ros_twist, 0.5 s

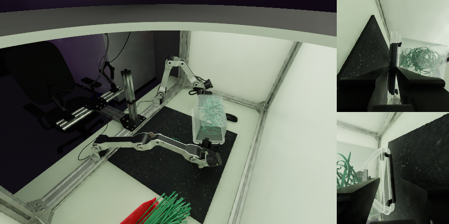R 509 58 62, -9 93 -35, 14 -34 -93, 47. L 379 305 128, 59 -78 -23, 13 -19 97, 17. Camera 632 -569 820, -41 65 -64, 85 53 0

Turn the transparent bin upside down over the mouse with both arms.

right_twist: {linear: {x: 0.005, y: -0.049, z: 0.009}, angular: {x: 0.01, y: -0.01, z: -0.07}}
right_gripper: {position: 0.055}
left_twist: {linear: {x: 0.001, y: -0.001, z: -0.001}, angular: {x: 0.01, y: 0.00, z: 0.00}}
left_gripper: {position: 0.000}
